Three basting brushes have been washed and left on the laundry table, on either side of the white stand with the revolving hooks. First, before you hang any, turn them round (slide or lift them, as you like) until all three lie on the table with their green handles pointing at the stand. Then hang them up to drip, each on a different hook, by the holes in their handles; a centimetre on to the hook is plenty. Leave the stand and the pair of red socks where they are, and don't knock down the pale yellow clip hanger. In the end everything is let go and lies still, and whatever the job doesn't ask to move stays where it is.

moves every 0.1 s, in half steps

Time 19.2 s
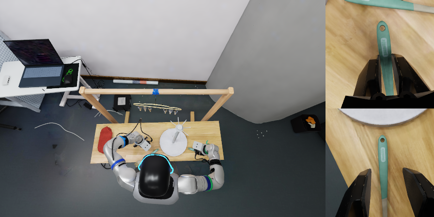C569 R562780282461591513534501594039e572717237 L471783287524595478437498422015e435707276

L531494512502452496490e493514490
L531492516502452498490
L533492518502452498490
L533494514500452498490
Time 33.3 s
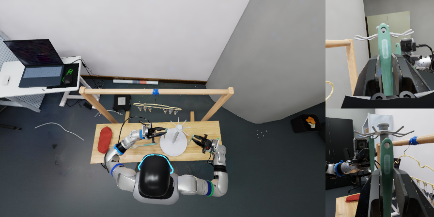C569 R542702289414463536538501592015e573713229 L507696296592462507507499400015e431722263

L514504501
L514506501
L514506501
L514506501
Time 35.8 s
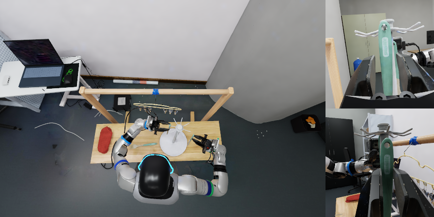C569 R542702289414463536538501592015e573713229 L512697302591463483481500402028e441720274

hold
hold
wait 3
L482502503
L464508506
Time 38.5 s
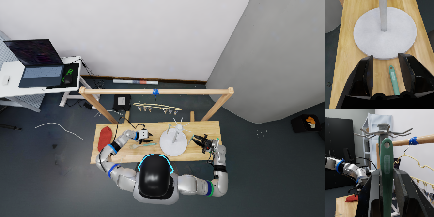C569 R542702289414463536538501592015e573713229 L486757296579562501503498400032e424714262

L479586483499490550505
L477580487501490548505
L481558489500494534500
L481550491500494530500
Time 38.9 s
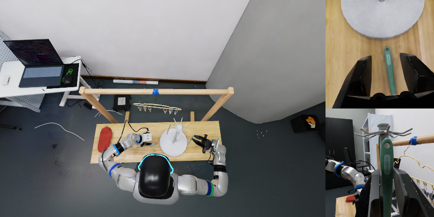C569 R542702289414463536538501592015e573713229 L484768294563578504508498400036e427716263

L484546493500496526500
L485544491500496526500
L484538493500496524500
L486528497501496518500
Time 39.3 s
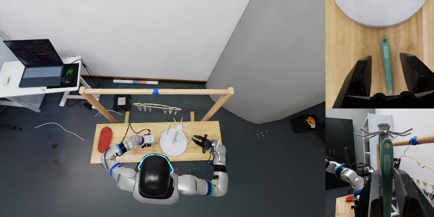C569 R542702289414463536538501592015e573713229 L483775293553585504511498401036e429718264

L488524497501498514500
L488520499501498514500
L488522497501498514500
L488522499501498514500
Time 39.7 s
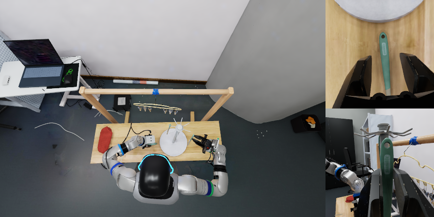C569 R542702289414463536538501592015e573713229 L482777292548588504512498401036e430720265

L488524499501498514500
L488520499501498514500
L488512503503500510500
L490508503502500506500
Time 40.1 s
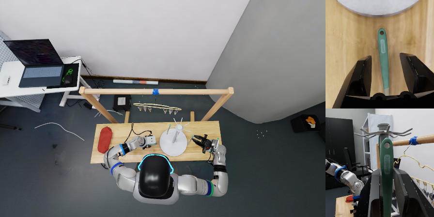C569 R542702289414463536538501592015e573713229 L482780291544590504513498401036e432721265

L492506503
L492504503
L494504502
L494504500
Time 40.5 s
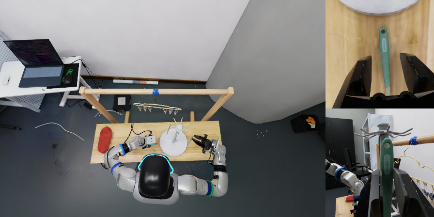C569 R542702289414463536538501592015e573713229 L481780292543590505513499401036e432721265

L496504500
L496502498
hold
hold
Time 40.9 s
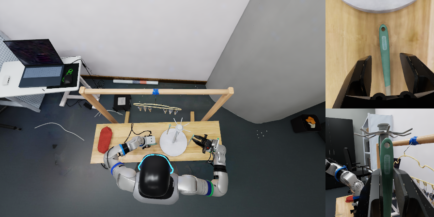C569 R542702289414463536538501592015e573713229 L481780292542590505513499401036e431721265

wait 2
R498490504
R495480508
R493470511
R491466513
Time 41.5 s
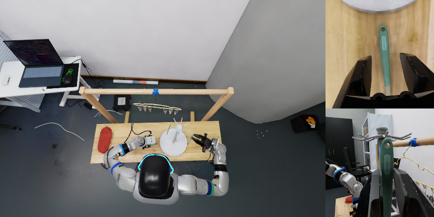C569 R541699290414464536538501592015e574712230 L481780292542590505513499401036e431721265

R489472511
R487476509
R490486505
R496490502
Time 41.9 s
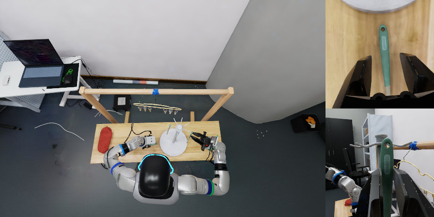C569 R539697292414464536538501592015e574710231 L481780292542590505513499401036e432721265

R500494500
R500494500
R500496500
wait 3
R500496502 L506512502
R498494502 L510524503
R498496502 L510538505
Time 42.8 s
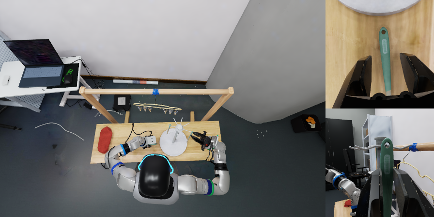C569 R539695292414463536539501592015e574710231 L482782292543590505513499401036e433722265

L508542503
L504532504
R496500500 L500528502
R492500503 L498524500
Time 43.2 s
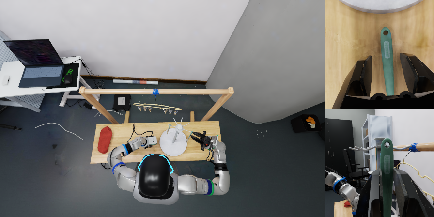C569 R539695292414463536539501592015e575710231 L483787293543590505513499401036e435724265

R494500502 L500520498
R490504503 L498514498
R488506503 L500512498
R484506503 L500508498500502502463
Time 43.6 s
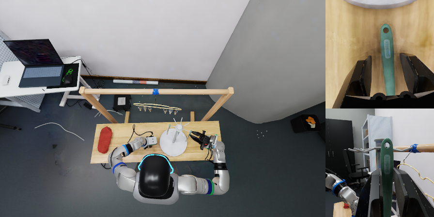C569 R537695293414463536539500592015e575710232 L483790292543590505514499401036e436726265

R484508503 L502506498500502502463
R484510503 L502504498500500502478
R484508503 L502504498500500500486
R490504501 L500502498500500500486
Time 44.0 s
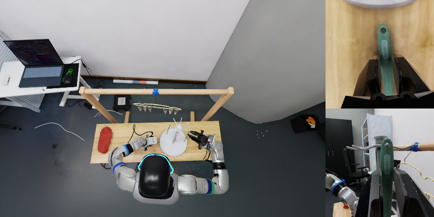C569 R535695294414463536539501592015e574711232 L483790293542590505513500401015e436726265

R494504500 L502502498500500500486
R496502498
R496502498
hold
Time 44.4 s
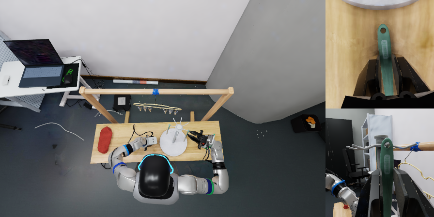C569 R534696294414463536539501592015e574711232 L483790293543590506513500401015e436726265

hold
hold
hold
hold
hold
